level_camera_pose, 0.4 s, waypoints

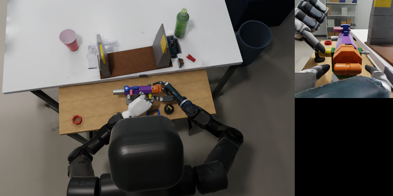R 24 1175 440, -100 1 -6, -6 -1 100, 61, tips -19 87 159, -24 165 173, -25 101 110, -42 106 103, -57 111 98. L 2 1157 402, 42 53 74, 77 -64 2, 15, tips 7 96 164, 3 128 176, 26 102 112, 42 102 104, 58 110 101. Camera 1219, -1 95 33, 100 1 0
R506794360400501494494499600061t500500500i500500500m500500500r500500500l500500500 L501789351542553574577436502015t500500500i500500500m500500500r500500500l500500500

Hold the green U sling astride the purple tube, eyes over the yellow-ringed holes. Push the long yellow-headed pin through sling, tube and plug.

R505794360400500494494499600067t500501500i500499500 L501789351542553574577436502000
